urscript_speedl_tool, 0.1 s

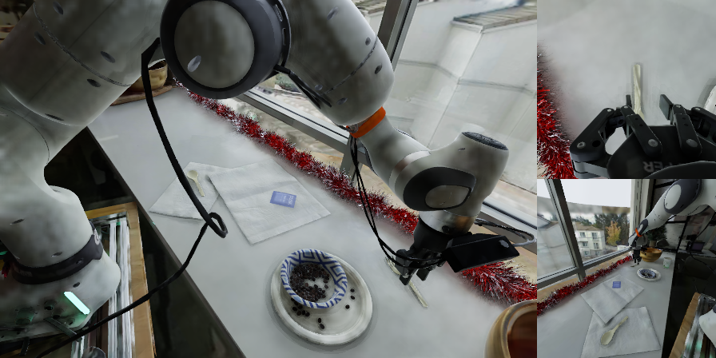R 378 518 360, 3 100 -8, -96 0 -28, 48. Camera 558, 5 59 81, 100 -8 0

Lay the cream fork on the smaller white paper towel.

speedl(in_tool([-0.008, -0.001, 0.024, 0.00, -0.03, -0.02]), a=5)
rq_move(115)
